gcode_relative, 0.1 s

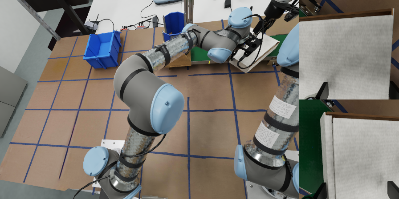R 684 -362 145, -24 27 -93, -63 68 36, 88. L 595 -263 137, 24 -27 -93, -63 69 -36, 88. Camera -2 2 859, 40 24 -89, 9 -97 -22

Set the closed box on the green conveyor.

T1 G91 G1 X2.6 Y-1.7 Z-0.1 A0.1 B-0.1 C0.3 S87.4
T2 G91 G1 X2.2 Y-1.9 Z0.1 A0.0 B0.0 C0.3 S87.4
